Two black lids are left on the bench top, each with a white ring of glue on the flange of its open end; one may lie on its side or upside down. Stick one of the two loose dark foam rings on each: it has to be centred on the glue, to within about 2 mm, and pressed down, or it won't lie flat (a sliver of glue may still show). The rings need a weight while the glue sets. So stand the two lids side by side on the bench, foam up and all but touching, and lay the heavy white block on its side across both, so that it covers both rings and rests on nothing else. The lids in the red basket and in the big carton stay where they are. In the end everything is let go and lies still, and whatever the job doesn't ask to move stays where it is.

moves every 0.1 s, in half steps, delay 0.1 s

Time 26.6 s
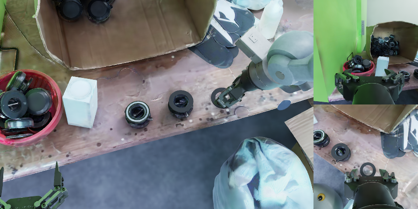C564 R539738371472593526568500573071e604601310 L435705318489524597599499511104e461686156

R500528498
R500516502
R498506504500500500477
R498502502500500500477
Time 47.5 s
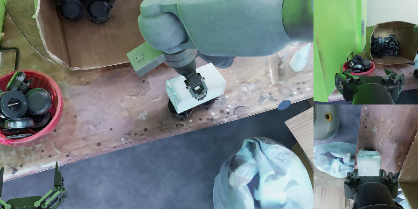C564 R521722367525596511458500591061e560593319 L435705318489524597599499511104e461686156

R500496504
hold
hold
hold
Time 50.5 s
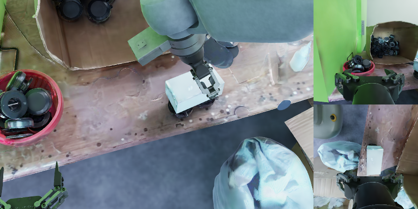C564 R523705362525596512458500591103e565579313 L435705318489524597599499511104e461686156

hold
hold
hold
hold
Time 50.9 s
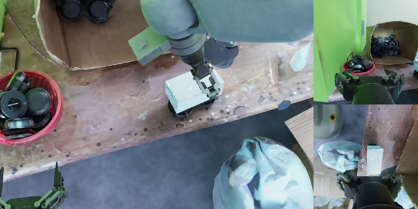C564 R523705362525596512458500591103e565579313 L435705318489524597599499511104e461686156

hold
hold
hold
hold
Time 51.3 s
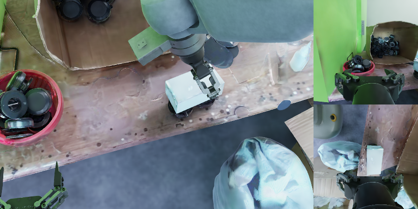C564 R523705362525596512458500591103e565579313 L435705318489524597599499511104e461686156

hold
hold
hold
hold
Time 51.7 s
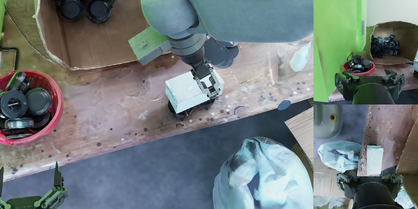C564 R523705362525596512458500591103e565579313 L435705318489524597599499511104e461686156

done
